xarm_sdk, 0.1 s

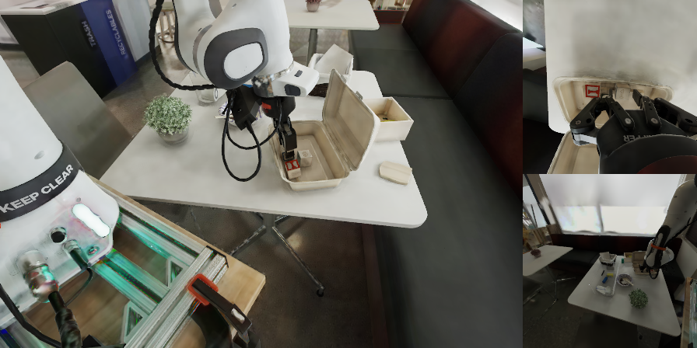R 425 -182 37, 13 -15 -98, 72 70 -1, 50. Camera -40 -398 442, 60 38 -70, 51 -86 -2
arm.set_servo_cartesian([424.5, -181.9, 36.5, -179.7, 11.5, 134.3])
arm.set_gripper_position(487)

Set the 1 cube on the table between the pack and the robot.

arm.set_servo_cartesian([424.2, -182.0, 36.2, -179.7, 11.4, 134.0])
arm.set_gripper_position(444)
